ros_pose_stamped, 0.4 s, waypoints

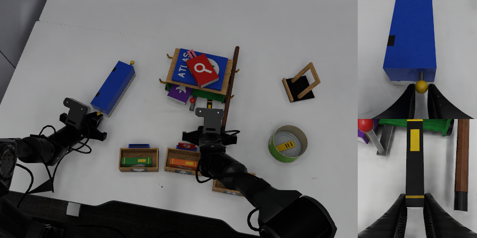R 371 -58 74, 63 8 -78, 12 -99 -1, 15. L 358 277 46, 74 -20 -65, -26 -97 1, 12. Camera 30 -37 944, 38 7 -92, 19 -98 0
right_pose: {position: {x: 0.3712, y: -0.0582, z: 0.0744}, orientation: {x: -0.941, y: -0.054, z: -0.334, w: 0.024}}
right_gripper: {position: 0.0147}
left_pose: {position: {x: 0.3575, y: 0.2770, z: 0.0456}, orientation: {x: 0.899, y: -0.118, z: 0.417, w: 0.058}}
left_gripper: {position: 0.0121}

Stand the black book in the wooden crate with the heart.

right_pose: {position: {x: 0.3696, y: -0.0606, z: 0.0764}, orientation: {x: -0.940, y: -0.057, z: -0.335, w: 0.019}}
right_gripper: {position: 0.0000}
left_pose: {position: {x: 0.3571, y: 0.2774, z: 0.0447}, orientation: {x: 0.898, y: -0.122, z: 0.418, w: 0.058}}
left_gripper: {position: 0.0000}
